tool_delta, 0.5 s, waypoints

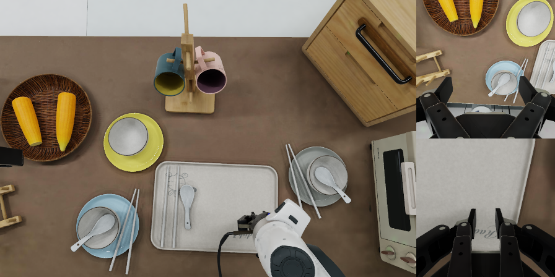R 160 819 -94, 3 99 12, 100 -4 7, 29. L -379 537 36, 0 100 0, 100 0 6, 88. Camera 904, 2 99 15, 100 -2 0

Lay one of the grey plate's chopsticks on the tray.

R489640514505487486500
